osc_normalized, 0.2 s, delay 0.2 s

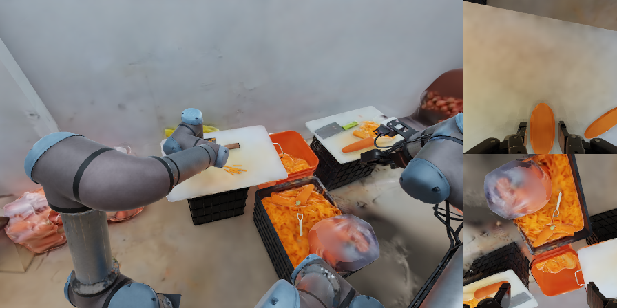R 374 -362 786, 47 3 -88, 1 100 4, 88. L 588 236 464, 6 3 -100, -46 89 0, 40. Camera -112 73 1326, 67 1 -74, 5 -100 3

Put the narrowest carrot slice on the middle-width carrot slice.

[0.000, 0.000, 0.000, 0.000, 0.000, 0.000, -1.00, -0.078, 0.101, 0.062, 0.024, 0.008, -0.338, 0.08]
